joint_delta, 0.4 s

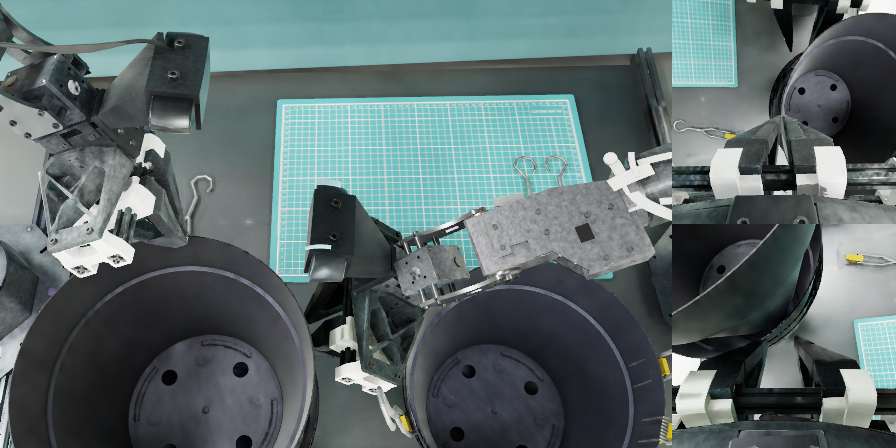R joints 12 7 12 -9 27 26, -96 47 189, -8 69 -72, 98 -6 -16, 28. L joints -3 -24 16 -8 75 -7, -46 160 303, -17 -37 -91, -98 -2 19, 1. Camera -275 16 767, 45 1 -89, -1 -100 -2

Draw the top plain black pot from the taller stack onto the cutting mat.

R501504499505503496501 L501518382501590485499
